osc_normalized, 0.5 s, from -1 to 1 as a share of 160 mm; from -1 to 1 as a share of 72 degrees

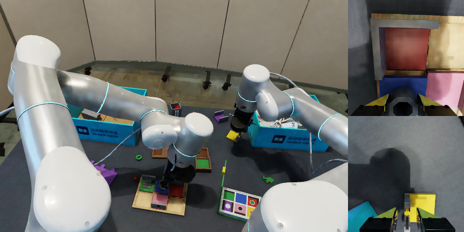R 882 -294 82, 12 -6 -99, 46 89 0, 26. L 571 52 45, 2 26 -97, -100 8 0, 34. Camera 15 -3 911, 75 3 -66, 7 -100 4

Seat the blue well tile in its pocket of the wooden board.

[0.000, 0.000, 0.000, 0.000, 0.000, 0.000, 0.41, -0.001, 0.001, -0.071, 0.000, 0.000, 0.000, 0.45]
